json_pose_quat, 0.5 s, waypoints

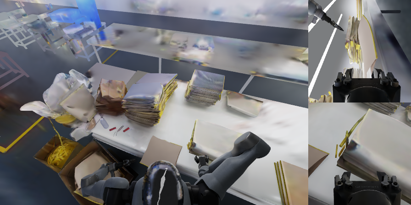R 303 -361 205, 62 -22 -75, 1 -96 29, 69. L 296 250 36, 32 -95 -1, 0 1 -100, 54. Camera -43 14 1371, 63 3 -77, 2 -100 -3
{"right": {"position": [0.303, -0.361, 0.205], "rotation": [0.136, 0.934, 0.054, 0.325], "gripper": 0.069}, "left": {"position": [0.296, 0.250, 0.036], "rotation": [0.118, -0.114, 0.701, -0.694], "gripper": 0.054}}

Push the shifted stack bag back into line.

{"right": {"position": [0.250, -0.446, 0.121], "rotation": [0.102, 0.891, -0.125, 0.425]}, "left": {"position": [0.296, 0.249, 0.037], "rotation": [0.117, -0.115, 0.700, -0.695], "gripper": 0.056}}
